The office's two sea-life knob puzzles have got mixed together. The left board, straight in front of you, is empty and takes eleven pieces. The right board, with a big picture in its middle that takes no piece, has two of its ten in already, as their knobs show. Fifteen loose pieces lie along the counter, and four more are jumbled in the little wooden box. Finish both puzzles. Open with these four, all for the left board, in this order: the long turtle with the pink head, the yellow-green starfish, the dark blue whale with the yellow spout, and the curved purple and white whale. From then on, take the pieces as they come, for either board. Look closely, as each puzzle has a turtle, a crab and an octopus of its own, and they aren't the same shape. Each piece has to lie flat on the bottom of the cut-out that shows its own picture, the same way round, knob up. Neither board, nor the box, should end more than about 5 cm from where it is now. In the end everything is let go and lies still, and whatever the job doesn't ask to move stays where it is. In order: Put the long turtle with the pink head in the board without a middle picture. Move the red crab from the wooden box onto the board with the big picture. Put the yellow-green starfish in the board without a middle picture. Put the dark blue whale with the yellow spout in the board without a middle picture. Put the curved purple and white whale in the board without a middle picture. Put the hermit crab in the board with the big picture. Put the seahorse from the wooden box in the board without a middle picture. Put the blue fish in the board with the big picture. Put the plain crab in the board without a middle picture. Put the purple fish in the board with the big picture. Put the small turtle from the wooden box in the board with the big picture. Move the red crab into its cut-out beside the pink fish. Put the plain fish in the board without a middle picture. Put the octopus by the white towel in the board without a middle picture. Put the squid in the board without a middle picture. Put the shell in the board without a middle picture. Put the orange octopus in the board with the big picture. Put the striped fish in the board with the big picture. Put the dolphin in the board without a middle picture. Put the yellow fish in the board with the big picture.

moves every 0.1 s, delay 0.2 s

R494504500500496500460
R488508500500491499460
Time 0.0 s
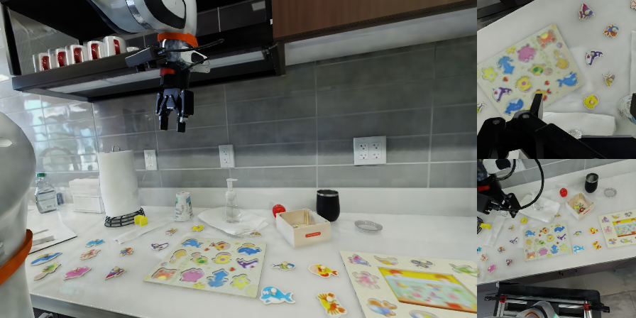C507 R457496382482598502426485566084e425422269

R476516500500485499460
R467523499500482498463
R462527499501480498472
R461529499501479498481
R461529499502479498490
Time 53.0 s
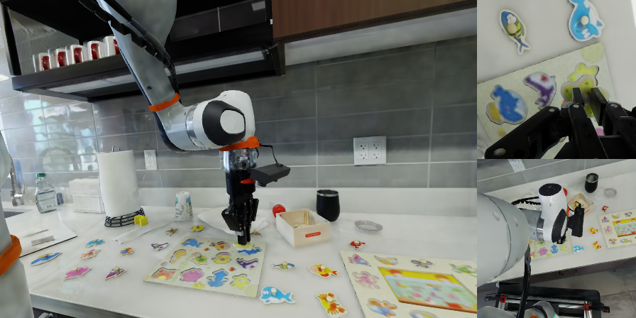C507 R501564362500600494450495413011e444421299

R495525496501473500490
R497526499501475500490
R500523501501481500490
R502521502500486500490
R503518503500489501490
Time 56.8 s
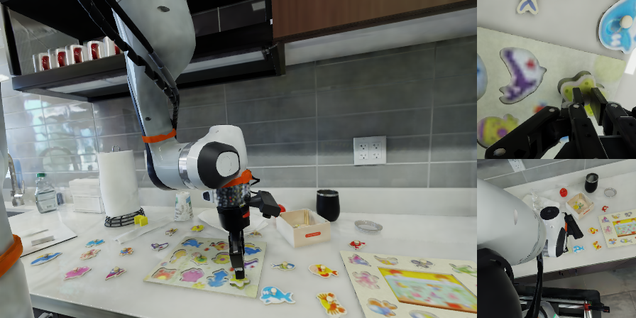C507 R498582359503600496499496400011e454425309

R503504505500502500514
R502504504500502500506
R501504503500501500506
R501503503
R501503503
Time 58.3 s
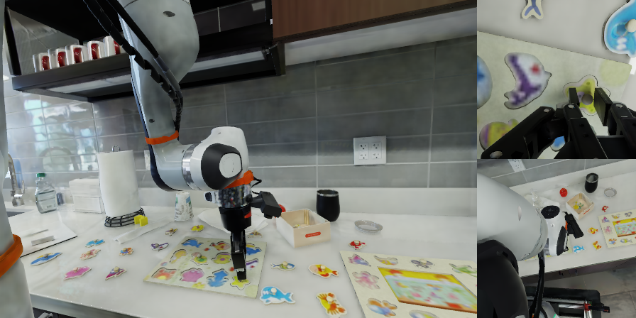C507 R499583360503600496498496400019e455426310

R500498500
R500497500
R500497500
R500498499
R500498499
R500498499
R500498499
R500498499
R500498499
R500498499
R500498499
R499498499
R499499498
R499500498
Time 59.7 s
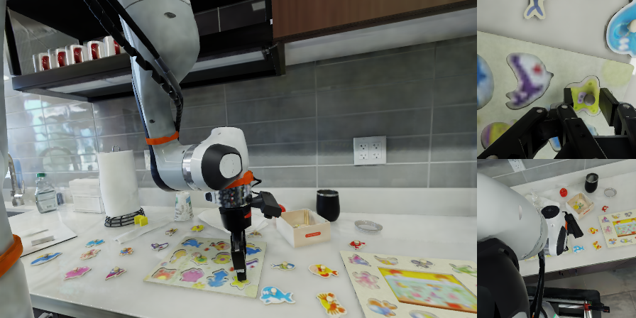C507 R499583361504600496498496400029e456426310

R499500498
R498500498
R498498498500500500507
R499496498500500500507
R499489498500500500505
R499484498
R490477500500502500500
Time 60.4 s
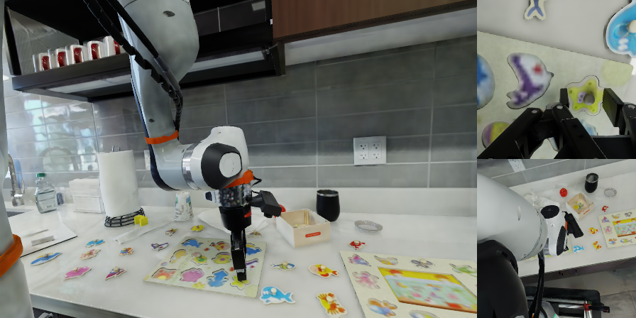C507 R499583361504600496498496400037e455425310

R482472502500503501500
R469475505501505501500
R459480508501506501500
R451487509501507501500
R448493509501507501500
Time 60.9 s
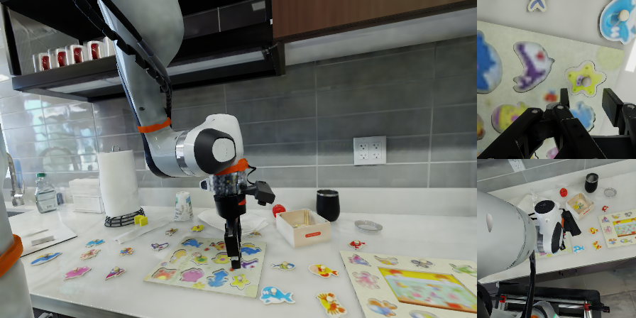C507 R496576361504600495496495400036e449423305

R449496509501507501500
R450497509501508501500
R451498509501508501500
R452498510501508501500
R452498511502507501500
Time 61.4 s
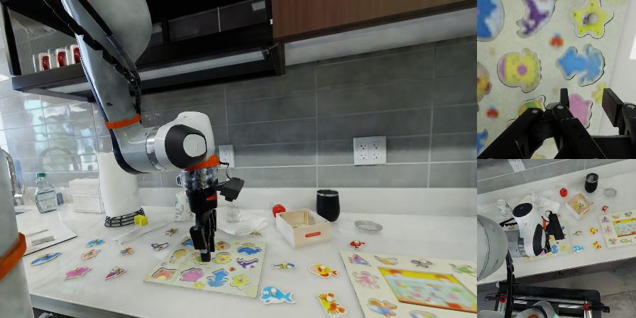C507 R479573365503600495488496401036e441421301

R452498511502507501500
R451498511502507501500
R451498511501508501500
R451498512501508501500
R451499512501508501500
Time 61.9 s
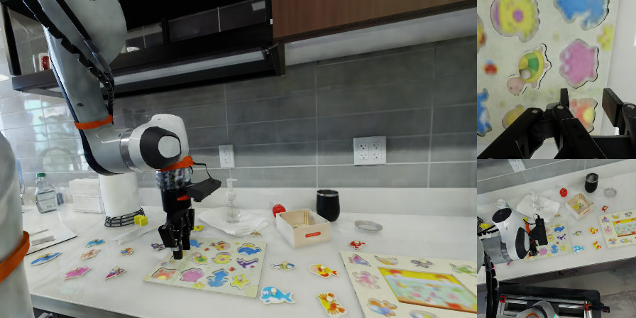C507 R461573369503600496480496402036e436421299

R451499512501507501500
R451499513501507501500
R451498514501508501500
R450498516501508501500
R450498517501508502500
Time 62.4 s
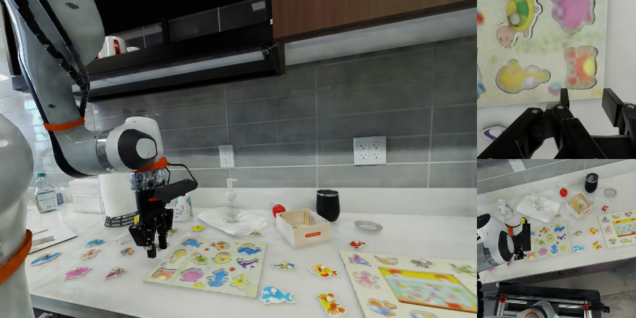C507 R442573372503600496471497404036e432421299

R449499517501507502500
R447501518500507503500
R446503518500507503500
R445504518499508503500
R445504518499507503500
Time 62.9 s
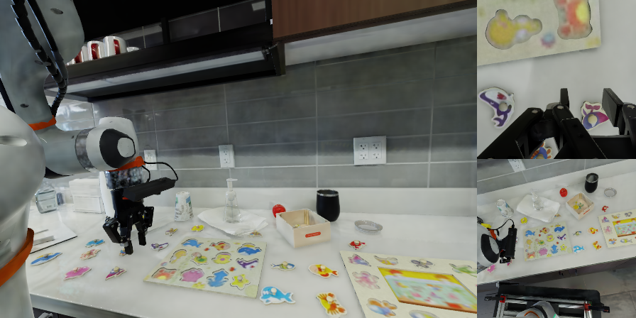C507 R425572376504600498462500407036e429421300

R446504518499507503500
R446505518499507503500
R446505518499507503500
R445505518499507503500
R444505518499507503500
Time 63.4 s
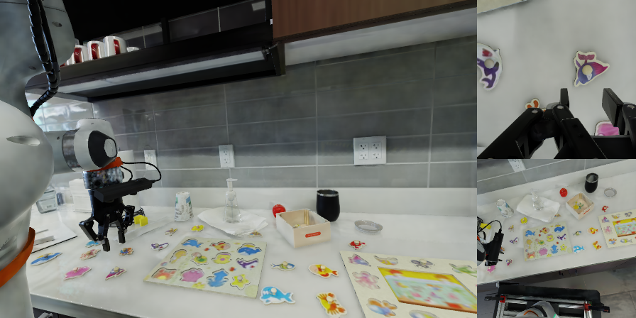C507 R407571380503600499454501411036e428422304

R444506517498507503500
R444506517498507503500
R444506517498507503500
R444506517498507502500
R444507517498507502500
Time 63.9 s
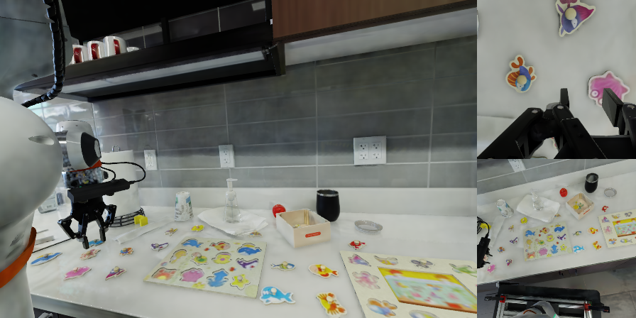C507 R390571385502600500446501416036e427424312

R444507517498507502500
R445508518498507502500
R446508518498507502500
R447509518498507502500
R447510518498507502500
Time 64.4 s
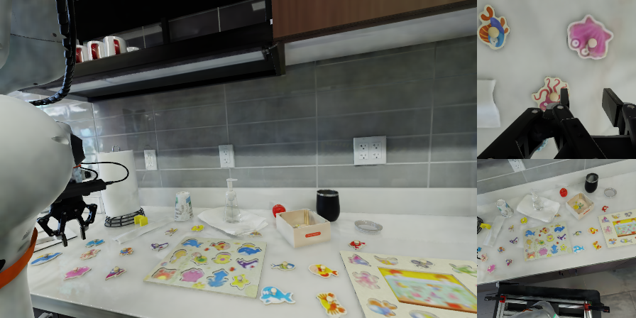C507 R373570388502600501440502420036e425427319

R447511518498507501500
R447513518498507501500
R447515518498507501500
R450520517498507501500
R455523516498506500500
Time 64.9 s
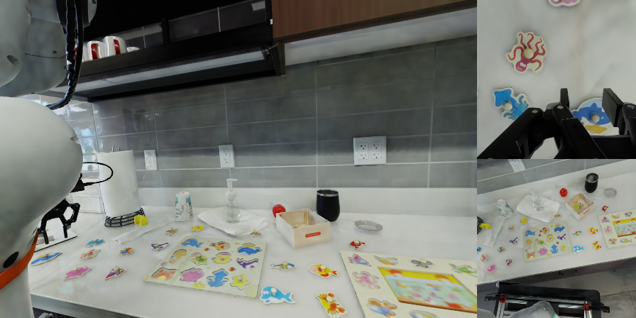C507 R353570393501600501432501426036e420432328

R464524514498505500500
R474528512498504500500
R482530510498504500500
R487530509499503500500
R489527508
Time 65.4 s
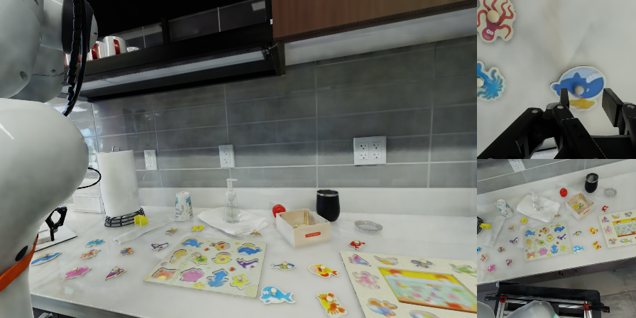C507 R341573396500600501428500431036e415438335

R490524507
R491522506
R492522505
R493521505
R493521505
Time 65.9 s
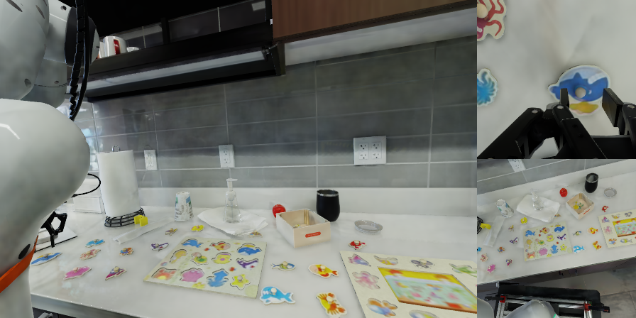C507 R339579397501600500426501432036e412442339

R493520505
R493518505
R492516505
R492514505
R492513505
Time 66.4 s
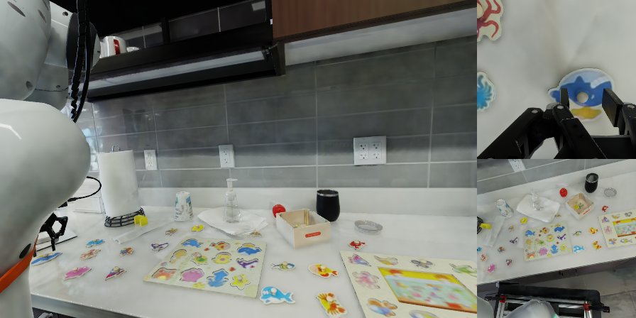C507 R339582397502600499426501432036e411444341

R493512505
R493512505
R494511504
R496509502
R498505501
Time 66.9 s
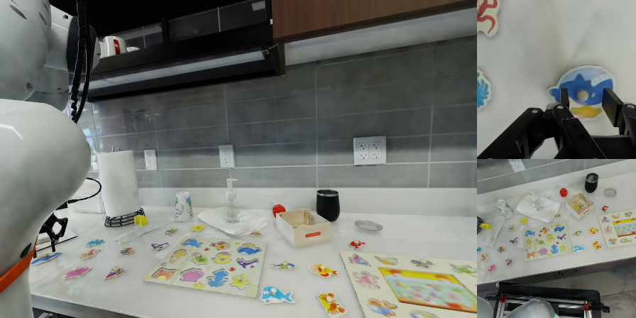C507 R338584397501600500426500432036e411445342

R499501501
R500498501
R501497500
R501497499
R502498498
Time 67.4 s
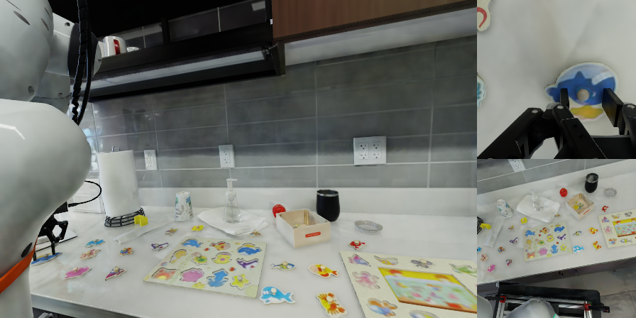C507 R337586398500600500426500432036e410447343

R502498498
R502498498
R502498498
R502498498
R502498498
R505498497500500499489
R508498496500500499489
R508498496500500499481
R507498497500501499489
R506499498500501499490
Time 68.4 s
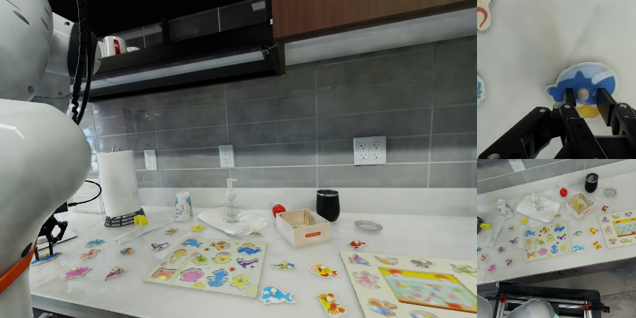C507 R337586398500600500426500432025e410447343

R505499499
R505499499
R505499498
R505499498
R503499499
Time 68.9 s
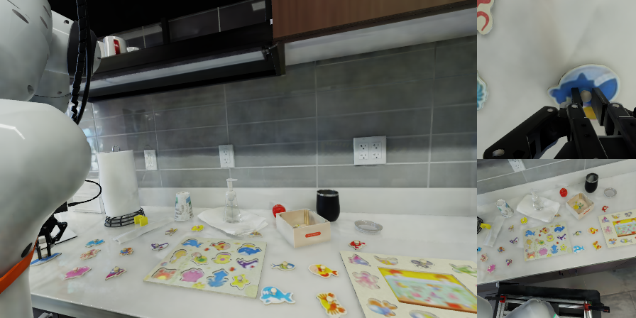C507 R338586398500600500426500433014e410446342

R502499499
hold
hold
R500501500499500500486
R500501500499500500486
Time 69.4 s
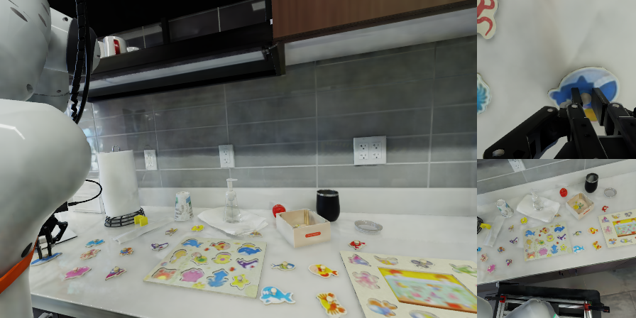C507 R339585397501600500426501433014e410446342

R500501500499500501488
R500501500499500501488
R499501500499500501488
hold
R498501498
